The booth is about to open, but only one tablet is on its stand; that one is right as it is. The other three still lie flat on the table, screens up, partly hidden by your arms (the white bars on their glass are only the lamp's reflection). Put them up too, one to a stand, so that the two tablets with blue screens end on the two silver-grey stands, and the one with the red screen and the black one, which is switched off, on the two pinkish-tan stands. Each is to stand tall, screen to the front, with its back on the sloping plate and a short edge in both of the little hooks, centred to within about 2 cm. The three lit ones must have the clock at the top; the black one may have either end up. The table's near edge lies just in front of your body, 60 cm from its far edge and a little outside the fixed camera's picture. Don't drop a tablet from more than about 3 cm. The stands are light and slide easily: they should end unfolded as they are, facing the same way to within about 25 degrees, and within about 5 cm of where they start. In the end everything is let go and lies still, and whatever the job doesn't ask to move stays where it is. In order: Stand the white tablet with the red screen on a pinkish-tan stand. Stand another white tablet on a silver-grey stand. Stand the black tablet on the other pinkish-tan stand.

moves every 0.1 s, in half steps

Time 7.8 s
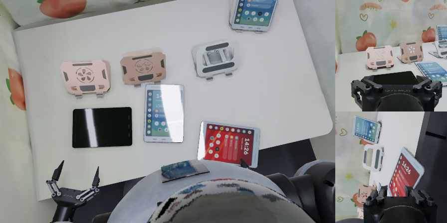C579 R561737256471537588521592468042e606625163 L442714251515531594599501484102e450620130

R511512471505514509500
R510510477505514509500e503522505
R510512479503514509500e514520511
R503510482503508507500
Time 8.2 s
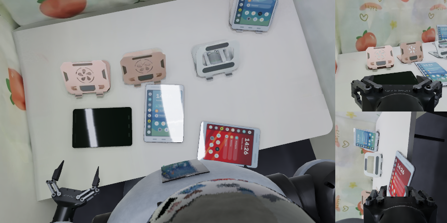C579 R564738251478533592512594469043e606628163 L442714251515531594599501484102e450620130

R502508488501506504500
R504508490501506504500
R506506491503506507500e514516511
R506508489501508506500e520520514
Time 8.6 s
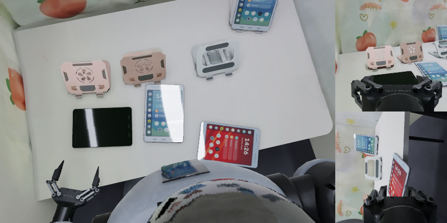C579 R565740249482531593507595470043e605631164 L442714251515531594599501484102e450620130

R502508490501506504500
R499504494
hold
hold
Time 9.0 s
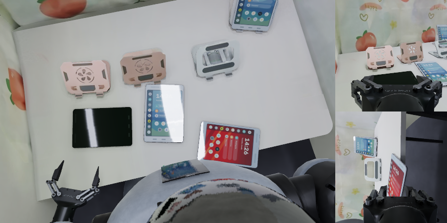C579 R565740248483530594506595470043e606634165 L442714251515531594599501484102e450620130

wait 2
R502518502510498504500
R505538505519496505500
R503548517522496504500
R500544524518498503500e493586529
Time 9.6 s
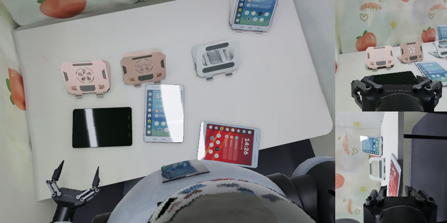C579 R565746251481517597502598483043e604646167 L442714251515531594599501484102e450620130

R497526518510500502500e504554525
R493512517512500502496
R493502519514500502500
R494504525514500502500
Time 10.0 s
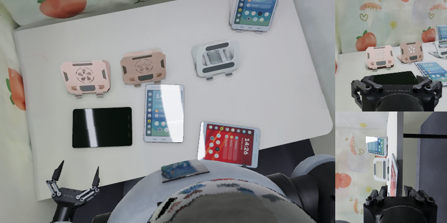C579 R564748255481508598500600492039e603655171 L442714251515531594599501484102e450620130

R497504518512500502500
R497504516508500501489
R496504513506498501489e507520517
R496500513506498501493e509520518
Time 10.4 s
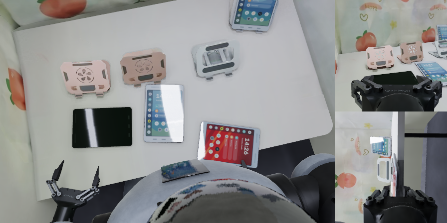C579 R564748258481502598499600498030e602660174 L442714251515531594599501484102e450620130

R495502515506498501500
R498502512
R499502506502500500471
R500500500502500500471
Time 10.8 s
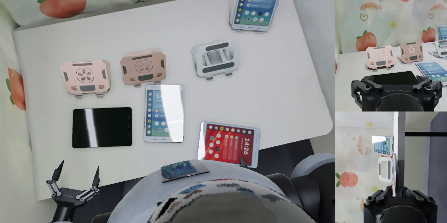C579 R563748260480499598499600500013e602662175 L442714251515531594599501484102e450620130

R500500500500500500482
R500498500500500500494
R500498500500500500494
R500498498500500500494
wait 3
